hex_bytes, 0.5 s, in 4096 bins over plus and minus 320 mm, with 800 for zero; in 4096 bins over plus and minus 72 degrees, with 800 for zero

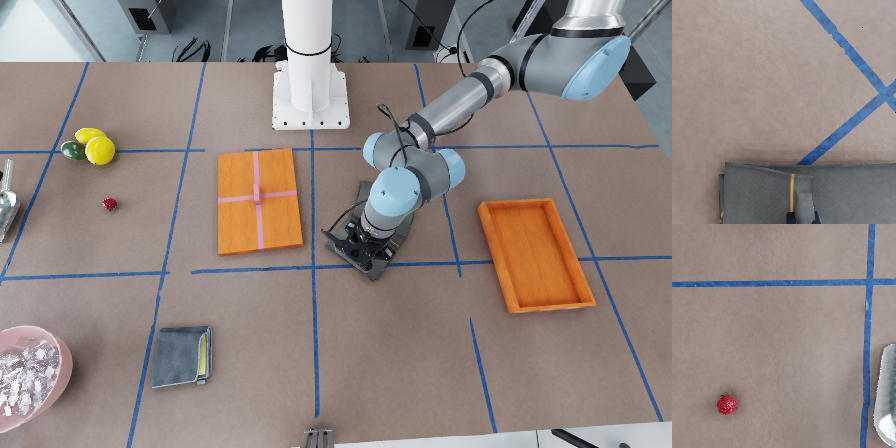R -736 606 371, 12 99 6, -99 12 -3, 88. L 104 755 275, -6 100 1, -79 -5 61, 12. Camera 825, 4 91 42, 100 -4 0

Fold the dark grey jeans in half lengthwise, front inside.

8008008008008008000008207CB50C74486E858FFE
